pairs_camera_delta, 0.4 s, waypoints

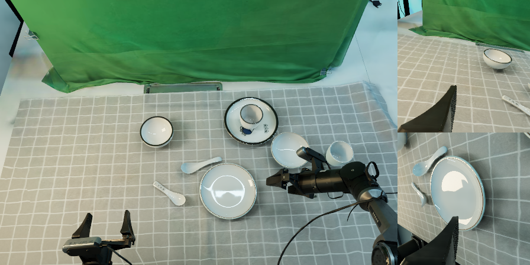R 242 154 898, -61 21 76, 78 34 53, 93. L -240 224 809, 0 -76 64, 99 -11 -12, 99. Camera 971, -2 -44 -90

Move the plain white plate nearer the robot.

R: position x=-26 y=+23 z=+20 rotation rx=-2.7 ry=-3.4 rz=+2.6 grip=+1 | L: position x=+0 y=+0 z=+0
